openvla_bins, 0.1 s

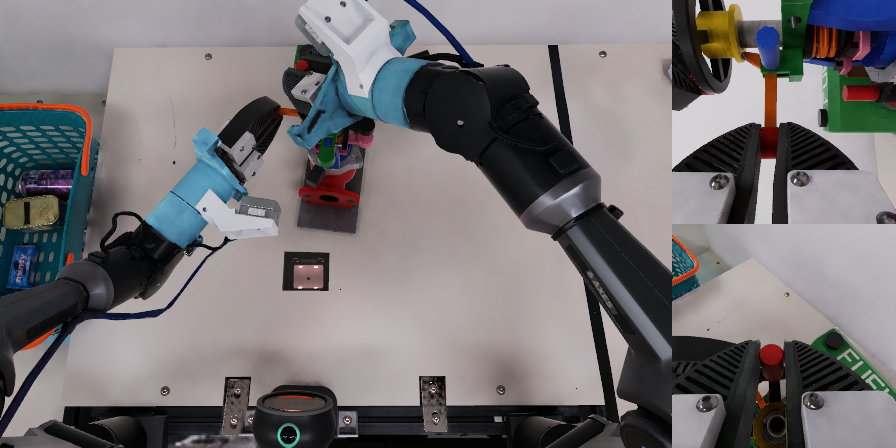R -36 -172 529, -60 -35 72, 66 -73 19, 15. L -83 -139 588, 60 -77 23, 0 28 96, 11. Camera 709, -1 -28 -96

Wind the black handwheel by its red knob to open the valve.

128 129 128 128 128 128 0 128 128 128 128 128 128 0
